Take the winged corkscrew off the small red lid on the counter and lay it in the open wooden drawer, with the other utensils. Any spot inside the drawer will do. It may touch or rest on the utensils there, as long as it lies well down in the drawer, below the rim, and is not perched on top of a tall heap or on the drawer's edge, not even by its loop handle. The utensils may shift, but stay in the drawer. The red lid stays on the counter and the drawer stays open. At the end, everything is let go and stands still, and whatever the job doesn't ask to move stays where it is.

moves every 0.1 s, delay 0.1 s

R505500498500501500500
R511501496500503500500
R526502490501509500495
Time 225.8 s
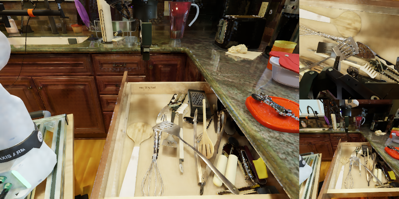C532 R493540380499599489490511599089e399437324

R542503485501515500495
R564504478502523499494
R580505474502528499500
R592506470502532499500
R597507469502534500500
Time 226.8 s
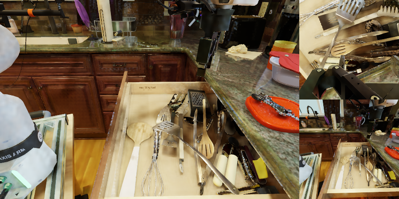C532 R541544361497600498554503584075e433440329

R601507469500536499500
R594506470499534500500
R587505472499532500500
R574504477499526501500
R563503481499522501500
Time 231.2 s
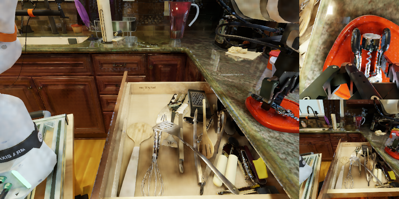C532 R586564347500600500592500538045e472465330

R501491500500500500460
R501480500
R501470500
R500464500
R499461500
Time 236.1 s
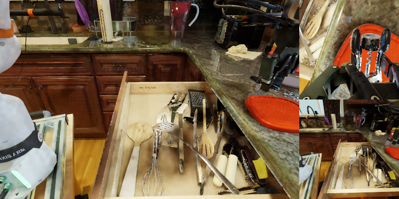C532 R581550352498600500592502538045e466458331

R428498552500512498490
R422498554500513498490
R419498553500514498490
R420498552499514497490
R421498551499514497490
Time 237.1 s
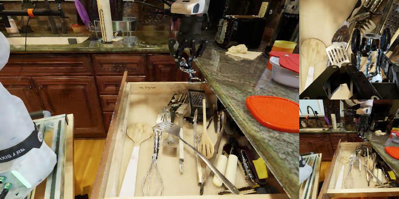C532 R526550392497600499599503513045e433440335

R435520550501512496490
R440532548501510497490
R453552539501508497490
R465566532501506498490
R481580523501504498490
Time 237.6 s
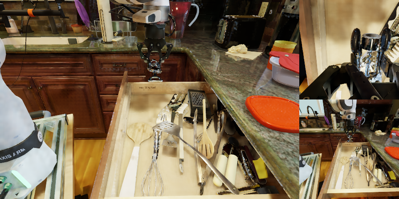C532 R500560409498600499600502503045e426439337

R494589517501503498490
R504588513
R508584512
R510570512
R510557513
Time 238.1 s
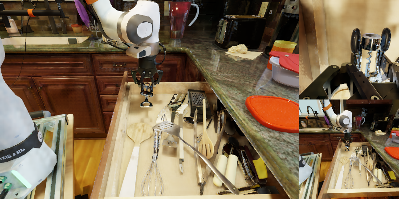C532 R494590411498600500600502500045e439445345

R510541515
R511529517
R511520518
R511516517
R511511516
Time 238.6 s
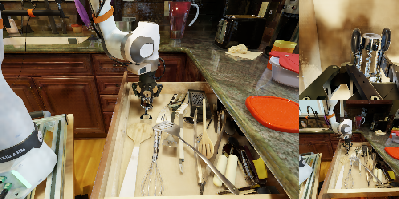C532 R494604410498600499600502500045e448451351

R511508515
R510506515
R510504514
R509504514
R508504512
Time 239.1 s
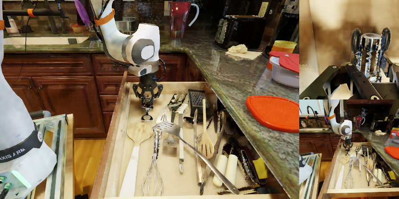C532 R495605412499600500600501500045e450452352

R505504508500500499519
R503503504500500500519
R501501501500500500519
R500500499500500500512
R498500498
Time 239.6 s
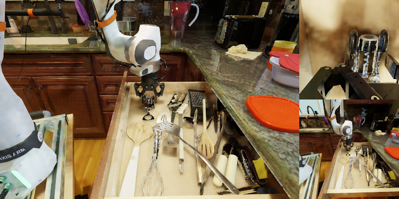C532 R497606415500600500600500499063e451454354

R498500497
R498500498
R498500498
R498500498
R498500498
R498500498
R498500498
R498500498
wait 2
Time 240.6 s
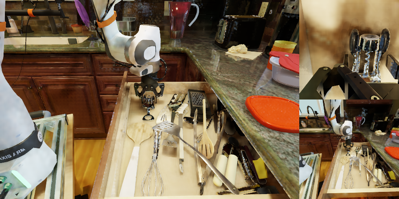C532 R496606414500600500600500500064e451454354

hold
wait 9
R500493500
R500488500
R500472499
R498457499
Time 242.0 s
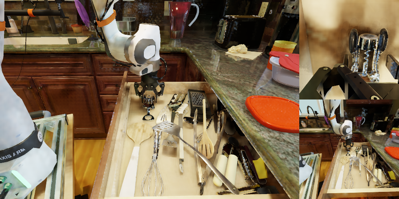C532 R497605415501600501600499500064e449453353

R496436498499500502525
R494419497499500503525
R493413495499499503522
R493413494499499503512
R492426494499498503500
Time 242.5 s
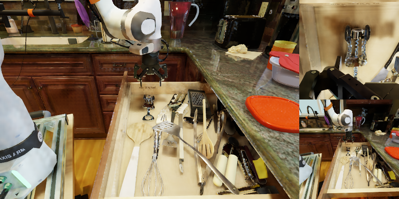C532 R499582415503600501600498498087e438444345

R491440496500498503500
R492459498500498504500
R493473500500499505500
R494487501500499505500
R495495502500498505500
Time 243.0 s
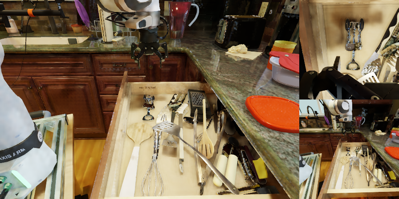C532 R498562413504600500600496498089e425438337

R496498503500498505500
R496499504500498505500
R496499504500498505500
R496499504500498505500
R498499504500499504500
R500499504500499503500
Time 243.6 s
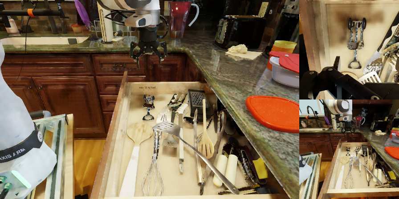C532 R496561413502600500600498499089e424438337

R501500504
R501502503
R501503502
R501503501
hold
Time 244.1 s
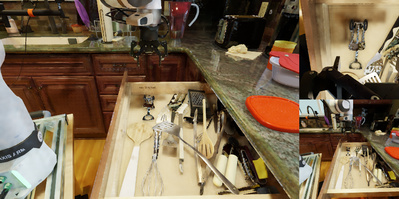C532 R496561414500600500600500500089e425438337

hold
hold
hold
hold
hold
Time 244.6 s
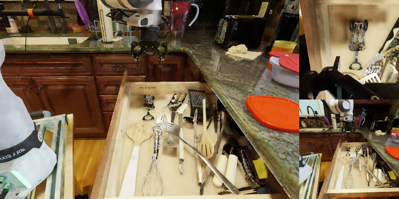C532 R497561414499600500600501500089e426439338

hold
hold
hold
hold
hold
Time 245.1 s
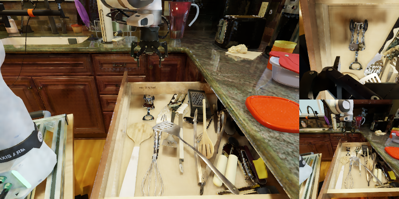C532 R497561414499600500600501500089e426439338

hold
hold
hold
hold
hold
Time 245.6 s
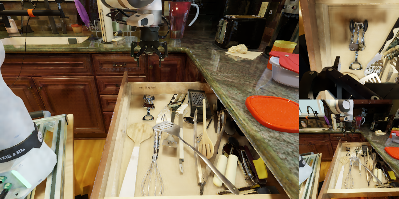C532 R497561414499600500600501500089e426439338

done
